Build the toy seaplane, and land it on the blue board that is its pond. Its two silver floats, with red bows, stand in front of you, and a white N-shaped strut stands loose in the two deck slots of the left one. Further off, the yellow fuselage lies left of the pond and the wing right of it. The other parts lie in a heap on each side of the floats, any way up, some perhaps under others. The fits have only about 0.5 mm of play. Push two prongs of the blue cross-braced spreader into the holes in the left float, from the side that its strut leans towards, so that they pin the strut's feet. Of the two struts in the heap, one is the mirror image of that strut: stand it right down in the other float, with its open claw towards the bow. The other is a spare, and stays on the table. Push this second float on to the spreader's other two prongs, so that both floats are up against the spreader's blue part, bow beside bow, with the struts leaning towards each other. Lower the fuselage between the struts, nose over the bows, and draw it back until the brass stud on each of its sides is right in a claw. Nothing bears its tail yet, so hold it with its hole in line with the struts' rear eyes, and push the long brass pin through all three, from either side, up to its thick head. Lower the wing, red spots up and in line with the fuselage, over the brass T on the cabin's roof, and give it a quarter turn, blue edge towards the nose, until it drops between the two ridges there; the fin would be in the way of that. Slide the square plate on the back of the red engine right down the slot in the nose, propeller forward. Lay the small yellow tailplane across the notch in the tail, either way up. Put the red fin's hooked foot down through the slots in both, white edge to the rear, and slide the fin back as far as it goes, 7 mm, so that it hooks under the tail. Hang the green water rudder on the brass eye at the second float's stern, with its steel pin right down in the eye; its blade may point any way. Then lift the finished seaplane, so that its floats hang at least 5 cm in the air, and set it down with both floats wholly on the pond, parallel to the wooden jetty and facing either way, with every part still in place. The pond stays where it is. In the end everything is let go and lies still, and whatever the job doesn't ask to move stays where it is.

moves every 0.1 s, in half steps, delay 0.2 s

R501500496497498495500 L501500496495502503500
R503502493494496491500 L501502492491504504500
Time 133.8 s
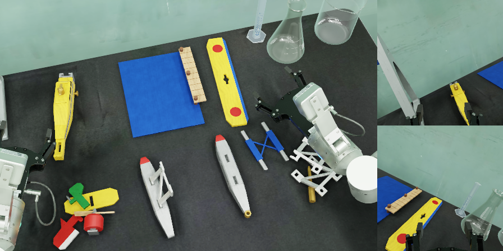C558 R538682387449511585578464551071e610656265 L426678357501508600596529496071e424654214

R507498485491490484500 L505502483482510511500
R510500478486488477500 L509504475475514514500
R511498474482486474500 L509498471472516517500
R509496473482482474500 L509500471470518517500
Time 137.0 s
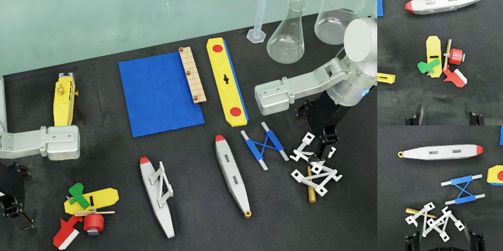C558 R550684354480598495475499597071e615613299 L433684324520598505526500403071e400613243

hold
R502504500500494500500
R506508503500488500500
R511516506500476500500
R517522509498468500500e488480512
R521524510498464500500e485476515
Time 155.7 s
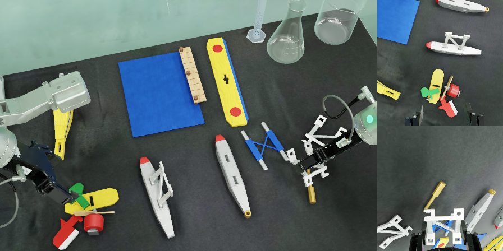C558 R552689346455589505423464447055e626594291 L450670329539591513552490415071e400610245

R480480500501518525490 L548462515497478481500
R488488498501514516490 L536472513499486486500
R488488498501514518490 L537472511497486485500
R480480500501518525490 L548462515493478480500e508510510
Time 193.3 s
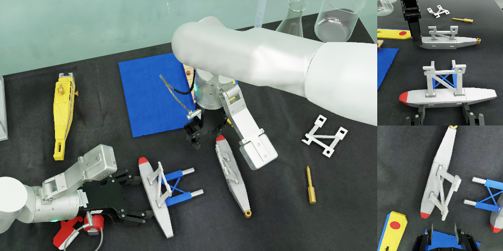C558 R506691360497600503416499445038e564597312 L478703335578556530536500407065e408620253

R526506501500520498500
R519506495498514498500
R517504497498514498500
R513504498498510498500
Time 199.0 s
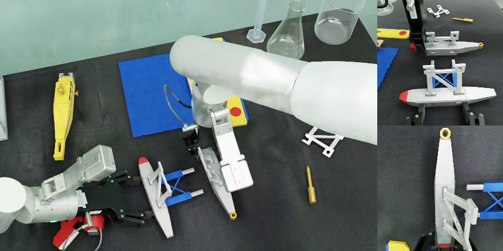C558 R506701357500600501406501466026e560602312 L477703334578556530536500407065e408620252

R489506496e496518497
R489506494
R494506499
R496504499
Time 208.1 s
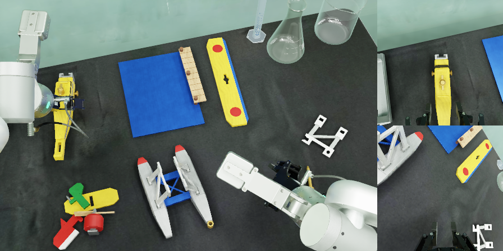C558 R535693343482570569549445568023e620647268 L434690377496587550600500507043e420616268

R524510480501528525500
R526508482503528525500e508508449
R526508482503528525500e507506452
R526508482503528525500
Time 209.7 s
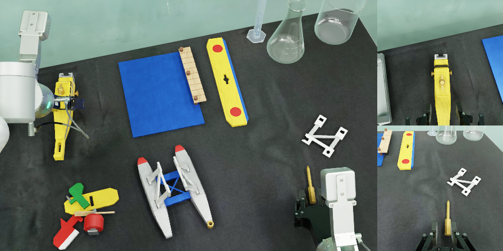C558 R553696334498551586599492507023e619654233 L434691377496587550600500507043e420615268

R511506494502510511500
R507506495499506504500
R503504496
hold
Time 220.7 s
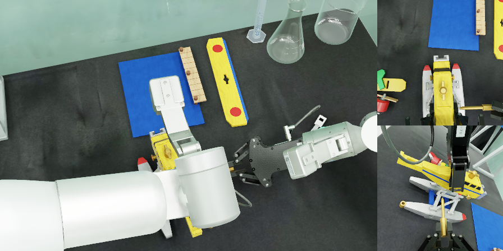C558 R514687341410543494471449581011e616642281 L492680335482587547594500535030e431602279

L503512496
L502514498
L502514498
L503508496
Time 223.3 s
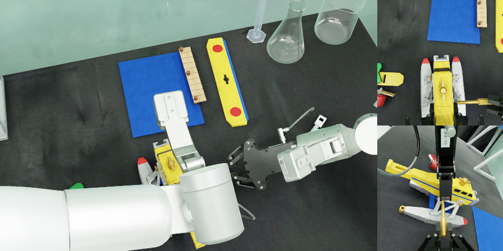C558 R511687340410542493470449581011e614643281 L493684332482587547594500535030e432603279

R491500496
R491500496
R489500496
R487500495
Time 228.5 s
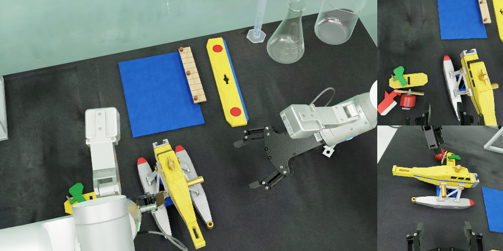C558 R523681341420559486468479592069e618635285 L473680323500586552598489518046e406596258

R526494513494504491500 L466526487499504496500
R526496511490504490500 L469522494501508494500
R526494513492506490500 L459530488499506496500
R518494512494504491500e506474511 L469522492
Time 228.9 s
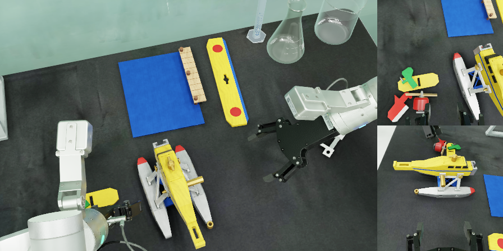C558 R529680344425564484470489595069e620630288 L465685321506585553598486511046e399598247

R517496507495502493500e506472511 L475520491500504498500
R515496509497502495500 L483514493
R513498508497504495500 L485514493498502500500
R509498506497504495500 L491512496498504498500
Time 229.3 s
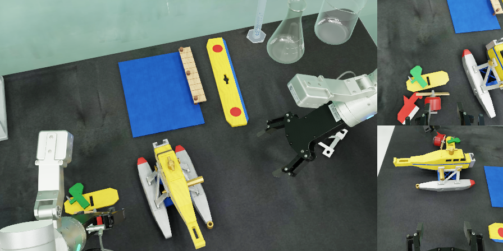C558 R532679345428567483472495596069e620626290 L459689320510584553598484508046e396598240

R509498504 L489512496
R509498504497502495500e504476509 L487512493
R509498504497502495500e504472511 L491512494500504500500
R511498508 L495510495
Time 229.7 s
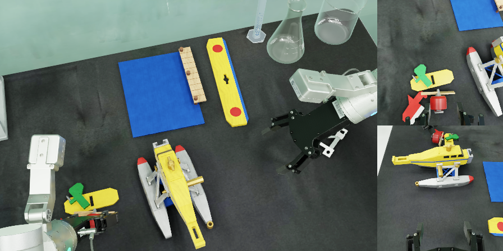C558 R534678346429568483474497596069e620625290 L456691320511584553598483506046e396598238

R505498505 L497506495
L500504498
hold
hold
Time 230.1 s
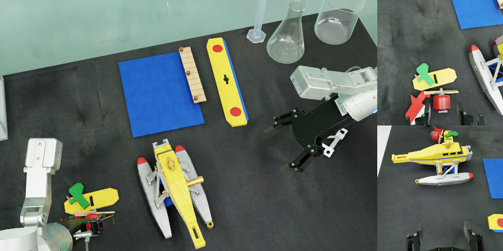C558 R535678347430570482475499597069e621622291 L455692319512584553598483505046e395599237

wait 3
L500500500500500502500
L500500500499500506500
L502500500500500512500
L506502501499500516500
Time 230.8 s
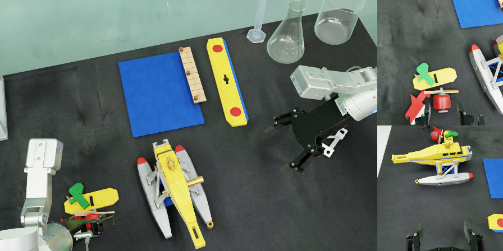C558 R535678347430569482475499597069e621622291 L455693319512584553599483504046e395599237

L508502501500500512500
L508502501500500508500
hold
hold
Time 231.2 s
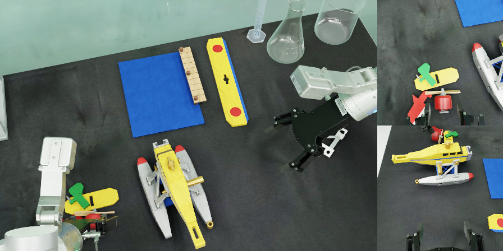C558 R535678347430569482475499597069e621622291 L455693320504585552600493505046e397599242

hold
hold
L500504502
L499510504
L499514506
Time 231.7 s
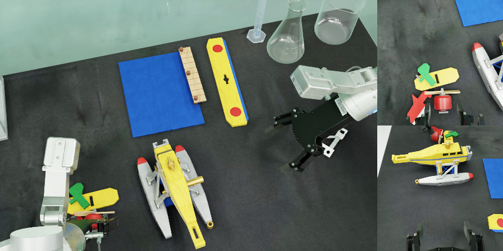C558 R535678347430569482475499597069e621622291 L456693320502585552600495505046e398599243

L501516506
L501514506
L501512506
L499512506
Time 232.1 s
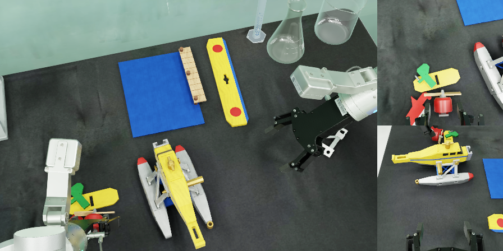C558 R535678347430569482475499597069e621622291 L455695320502585552600495505046e398600244

L499514506
L499514506
L501510504
L501512504
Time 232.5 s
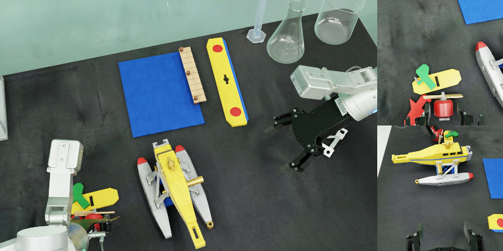C558 R535678347430569482475499597069e621622291 L455698322502585552600495505046e399601246

L501514504
L500512502
L500510502
L499510504
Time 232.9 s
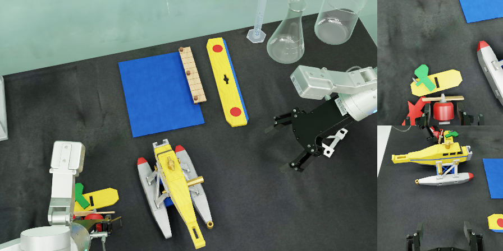C558 R535678347430569482475499597069e621622291 L456701322502585552600495505046e400602247

L500506502
hold
L500500502500500502460
L500500502500500502460
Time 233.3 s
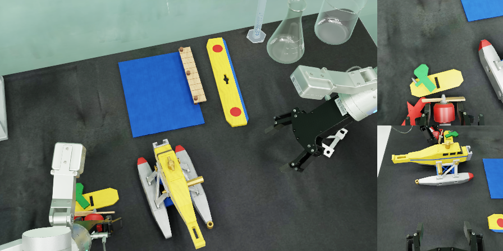C558 R535678347430569482475499597069e621622291 L456702322502585552600495505046e400603248

L500500502500500500467
L500500500500500500468
L500500500500500500468
hold
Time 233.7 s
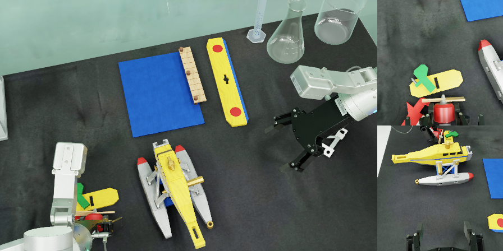C558 R535678347430569482475499597069e621622291 L456702323502585552600495505034e400603248

L500494500
L500488500
L500488500
L500484502
L500484502
L499484504
L502484502
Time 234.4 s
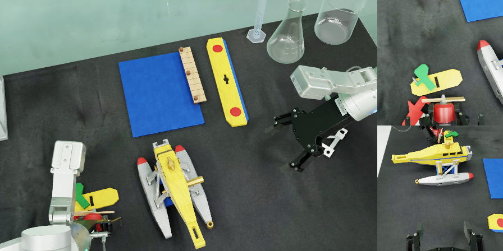C558 R535678347430569482475499597069e621622291 L456700322502586552600495505034e400602247

L502484502
L502486502
L500490502
L500494502
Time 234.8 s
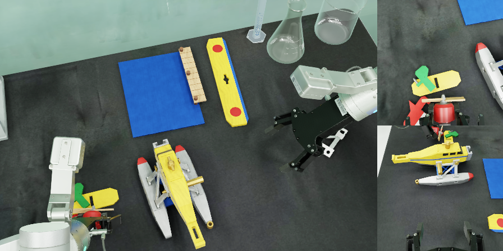C558 R535678347430569482475499597069e621622291 L456698322502586552600495505034e399601247

hold
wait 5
L508490510500498500490
L514480521500494500490
L532458547500490498490
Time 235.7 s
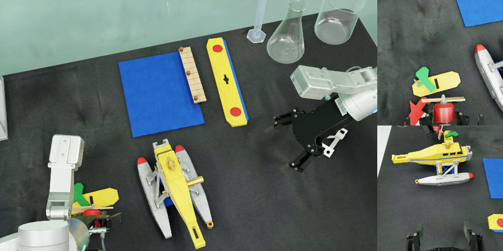C558 R535678347430569482475499597069e621622291 L456697323501586552600495506034e400601247

L543442565500486498490
L554428581502484498490
L556428582502484498490
L553442575504486499490e547510556
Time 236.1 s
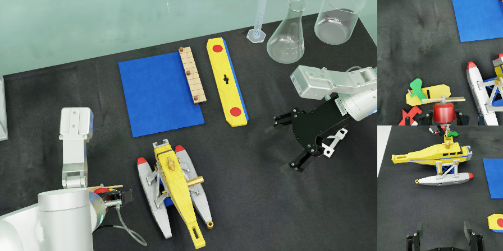C558 R535678347430569482475499597069e621622291 L462688331497587550599495515034e404600255

L547460566502488498490e546520547
L545474553498488498490
L528484534500492498490
L529496530502494500490
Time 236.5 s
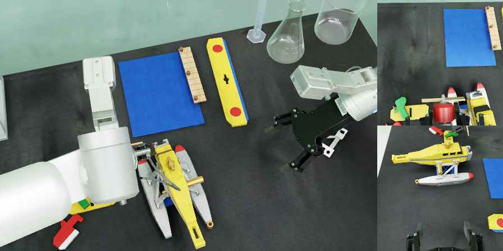C558 R535678347430569482475499597069e621622291 L471678345492586550597494525034e413600266

L529504532502492502490
L535504533500492500490e542528528
L525504527500494500490e533530520
L519506516
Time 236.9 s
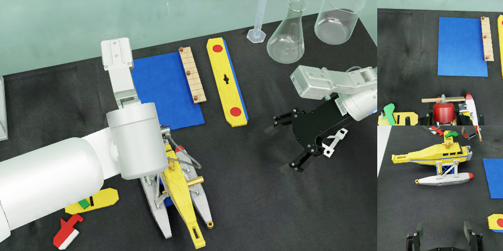C558 R535678347430569482475499597069e621622291 L477676352489586550595494530034e421601273

L516508511500496500490
L512510510
L513512508
L511510508500498500490
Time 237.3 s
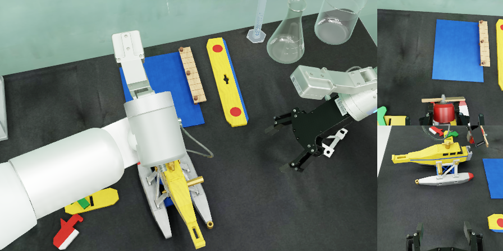C558 R535678347430569482475499597069e621622291 L480677355488586550594494533034e425605275

L511510508
L509508506e511518504
L507510503500498500490e510520502
L508510501
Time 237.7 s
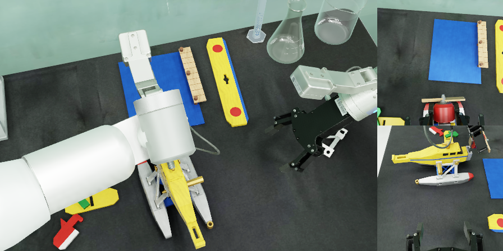C558 R535678347430569482475499597069e621622291 L482679357487586550594494534034e428606277

L506506501
hold
hold
hold
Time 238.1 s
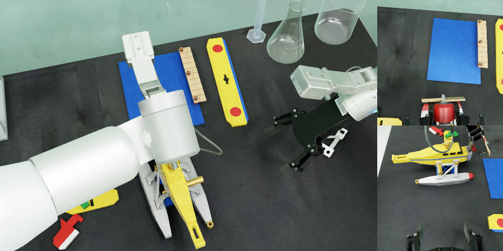C558 R535678347430569482475499597069e621622291 L483680357487586550594494535034e429608277

L502504500
L502506498502498502490
L500508498
L500510498
L500508500
L500508500
L500510500
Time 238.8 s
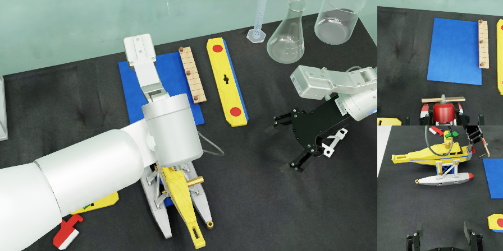C558 R535678347430569482475499597069e621622291 L483681357485585550593495536034e430609277

L500514498
L500514498
L498516498
L500514500
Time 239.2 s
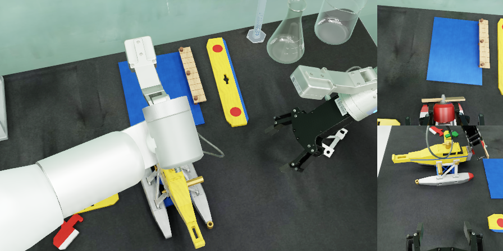C558 R535678347430569482475499597069e621622291 L483683357485585550593495536034e431610277

L500514500
L500514500
L500514498
L500514498
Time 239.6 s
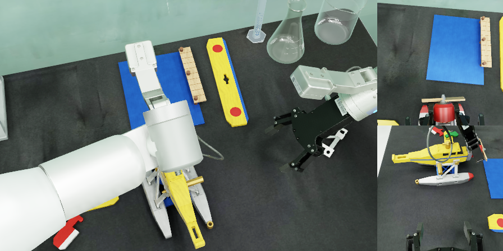C558 R535678347430569482475499597069e621622291 L483685357485585550593495536034e431611277

L500512500
L500508500
L500504500
hold
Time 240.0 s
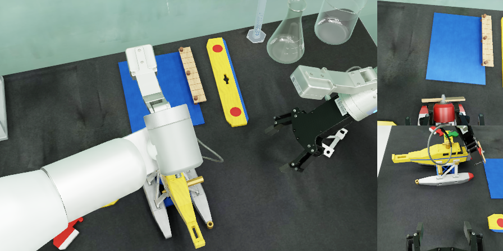C558 R535678347430569482475499597069e621622291 L483687357485585550593495536034e431612277

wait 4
L498502498500500500514
L498502498500500500512
L500502498500500500510
hold
hold
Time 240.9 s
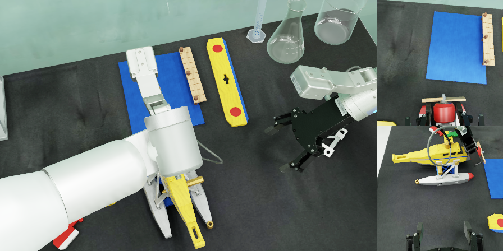C558 R535678347430569482475499597069e621622291 L483688357485585550593495536044e431612277

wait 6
L501492496
L501484494
L500466488498502500500
L501454484496504501500
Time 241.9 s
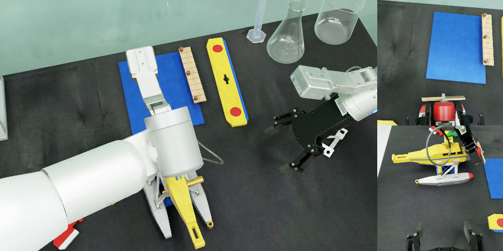C558 R535678347430569482475499597069e621622291 L484687357485585550593495536044e431611277

L490450486491512504519
L482456486486520508519
L465466489484524509513
L463476491482528509500
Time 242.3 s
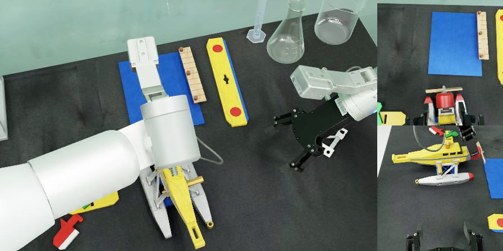C558 R535678347430569482475499597069e621622291 L483679353487588546596499530056e428607277

L459488492480528508500
L457498490480528510500
L456508488480528508500
L456512486480528508500
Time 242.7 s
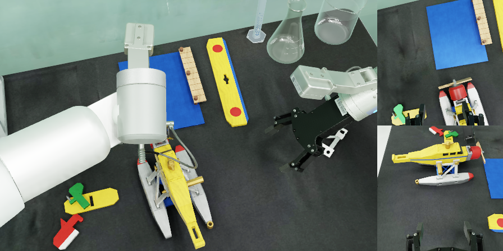C558 R535678347430569482475499597069e621622291 L476675350490593536599508508063e424601275

L454518485480526508500
L458520486480528507500
L456524484480528507500
L459528482480528507500
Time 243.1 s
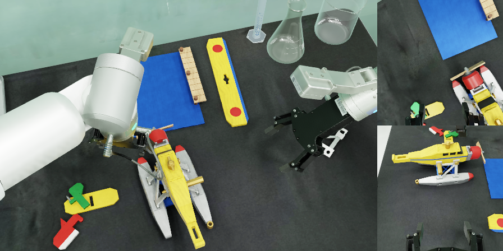C558 R535678347430569482475499597069e621622291 L468678347491597524598513485063e422598274

L461532478479530504500
L466532477477528502500e517440515
L457528480478528506500
L452526483480532508500
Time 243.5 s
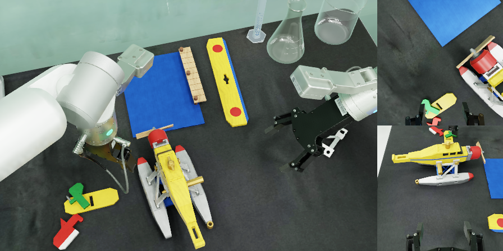C558 R535678347430569482475499597069e621622291 L461684343493599512592511462063e422597274

L455530479478530508500e535462519
L463528479478526506500e541464522
L467518490487518506500
L473514493489514504500
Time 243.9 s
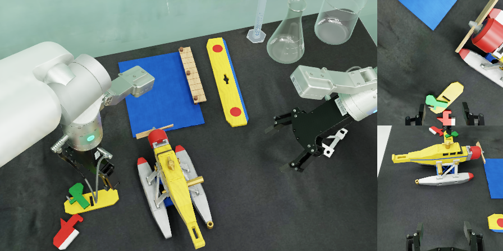C558 R535678347430569482475499597069e621622291 L455690339492600499581506442063e427588277

L481514492489512502500
L485512493491510502500
L485510495493508503500
L487508495493508503500
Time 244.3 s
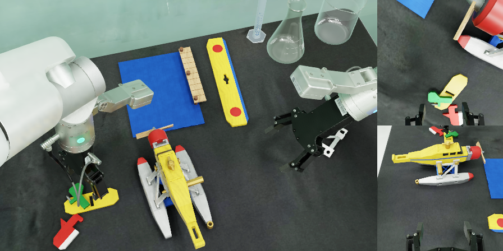C558 R535678347430569482475499597069e621622291 L451693337490599491574502433063e432586280

L489508496494508501500
L489510496494508501500e502518502
L489508496494506501500e494520499
L501506494
